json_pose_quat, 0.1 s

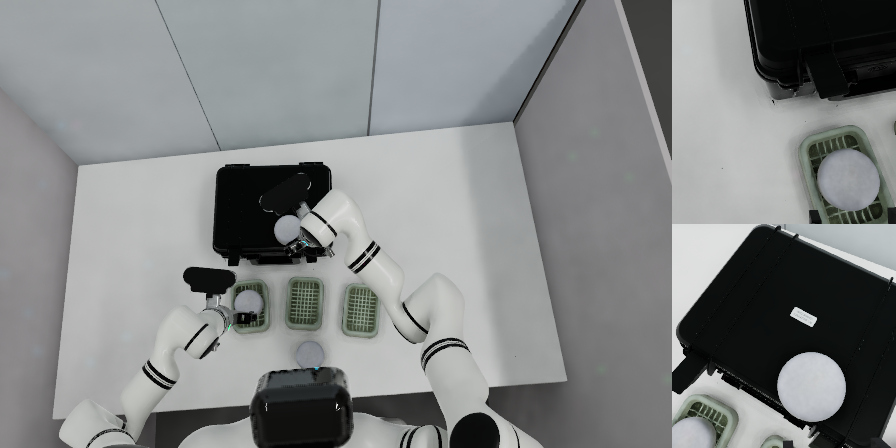R 428 -3 201, 23 14 -96, 47 -88 -2, 61. L 307 167 100, 27 -6 -96, -22 -98 0, 61. Camera 40 -47 1322, 35 -2 -94, -9 -100 -1
{"right": {"position": [0.428, -0.003, 0.201], "rotation": [0.042, -0.962, -0.239, -0.128], "gripper": 0.061}, "left": {"position": [0.307, 0.167, 0.100], "rotation": [0.014, 0.984, -0.109, 0.140], "gripper": 0.061}}

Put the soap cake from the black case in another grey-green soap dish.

{"right": {"position": [0.439, 0.014, 0.211], "rotation": [0.035, -0.960, -0.244, -0.130], "gripper": 0.062}, "left": {"position": [0.307, 0.179, 0.109], "rotation": [0.012, 0.984, -0.108, 0.140], "gripper": 0.062}}
